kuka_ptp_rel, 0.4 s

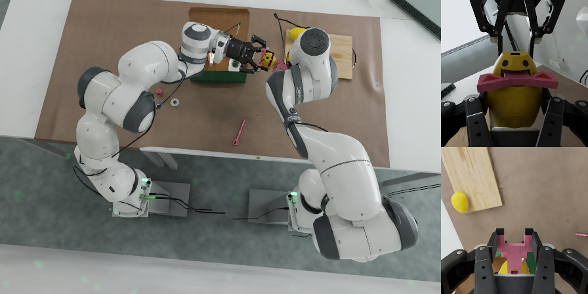R joints -10 -40 31 -138 10 121 123, 415 -233 292, 35 -8 -93, -89 28 -36, 49. L joints -49 21 16 -106 -101 96 146, 450 -151 275, -31 -95 0, -89 29 -34, 59. Camera -141 -8 1182, 26 1 -97, 8 -100 1

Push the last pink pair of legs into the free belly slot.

R: PTP_REL {A1 -0.13, A2 0.29, A3 0.43, A4 0.40, A5 0.00, A6 -0.05, A7 0.35}
R: GRIP(9.2)
L: GRIP(19.4)
